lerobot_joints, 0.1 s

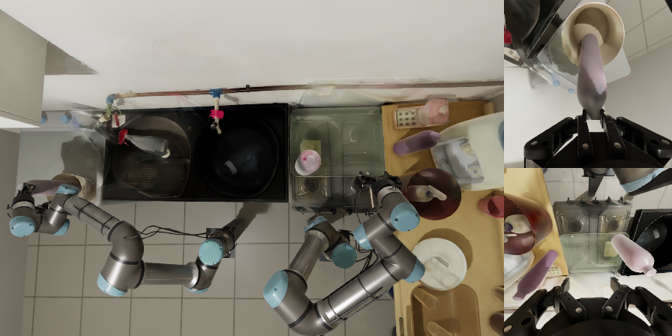R joints 44 -128 111 -94 -70 -42, 368 -371 437, 48 0 -88, 0 100 -1, 88. L joints 156 -53 64 -154 -102 9, 292 1174 365, 49 63 -60, -79 62 0, 29. Camera 299 3 1531, 8 9 -99, 1 -100 -9
{"right_j1.pos": 43.9, "right_j2.pos": -127.5, "right_j3.pos": 110.5, "right_j4.pos": -94.2, "right_j5.pos": -70.2, "right_j6.pos": -42.4, "right_grip.pos": 100, "left_j1.pos": 156.2, "left_j2.pos": -53.1, "left_j3.pos": 64.4, "left_j4.pos": -153.7, "left_j5.pos": -101.6, "left_j6.pos": 8.8, "left_grip.pos": 34}

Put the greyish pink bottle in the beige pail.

{"right_j1.pos": 43.9, "right_j2.pos": -127.5, "right_j3.pos": 110.5, "right_j4.pos": -94.2, "right_j5.pos": -70.2, "right_j6.pos": -42.4, "right_grip.pos": 100, "left_j1.pos": 156.2, "left_j2.pos": -52.9, "left_j3.pos": 65.0, "left_j4.pos": -154.4, "left_j5.pos": -101.6, "left_j6.pos": 8.8, "left_grip.pos": 0}
